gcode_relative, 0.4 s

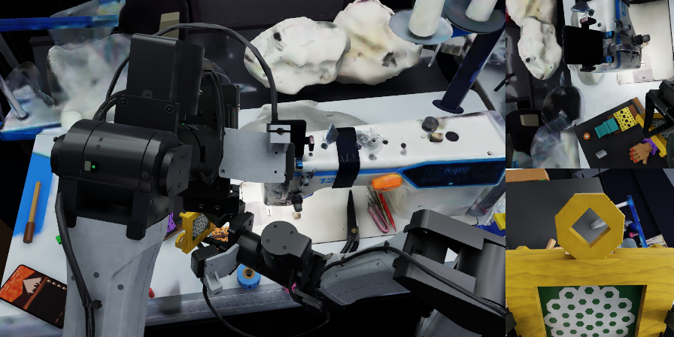R 265 156 156, 63 77 -11, 35 -15 92, 84. L 234 94 406, 57 -41 -71, -75 10 -65, 98. Camera -95 109 820, 58 -7 -81, -13 -99 0

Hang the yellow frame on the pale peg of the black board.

T1 G91 G1 X1.5 Y31.2 Z-4.1 A5.0 B12.3 C-8.6 S69.8
T2 G91 G1 X-0.2 Y-0.9 Z8.0 A-0.5 B-1.5 C0.6 S98.2
